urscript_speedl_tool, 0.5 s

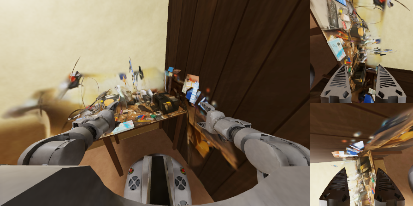R 276 316 423, 0 35 94, -1 94 -35, 119. L -220 313 425, 1 34 94, 1 -94 34, 119. Base. Camera 573, 0 50 87, 100 0 0

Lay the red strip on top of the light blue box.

speedl(in_tool([0.000, 0.000, 0.000, 0.00, 0.00, 0.00]), a=5) # right
rq_move(3) # right
speedl(in_tool([0.000, 0.000, 0.000, 0.00, 0.00, 0.00]), a=5) # left
rq_move(3) # left
set_base([0.045, 0.021, -0.099])
